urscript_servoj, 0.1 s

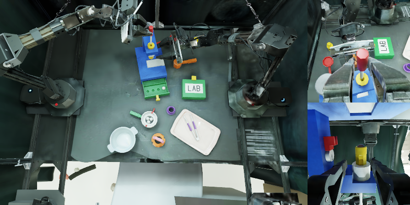R joints -41 15 33 115 57 -141, 182 -2 155, -17 97 -17, -99 -17 2, 43. L joints 34 -11 14 -47 38 56, 173 32 329, 3 -89 -46, -100 -3 -1, 15. Camera -300 20 983, 27 -1 -96, 1 -100 1
servoj([-0.7204, 0.2573, 0.5678, 2.0096, 0.9902, -2.4595]) # right
rq_move(84) # right
servoj([0.5866, -0.1874, 0.2462, -0.8151, 0.6567, 0.9807]) # left
rq_move(195) # left

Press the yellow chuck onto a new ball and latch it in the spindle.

servoj([-0.6874, 0.2730, 0.5435, 2.0230, 0.9704, -2.4591]) # right
rq_move(82) # right
servoj([0.5865, -0.1888, 0.2517, -0.8212, 0.6529, 0.9892]) # left
rq_move(220) # left
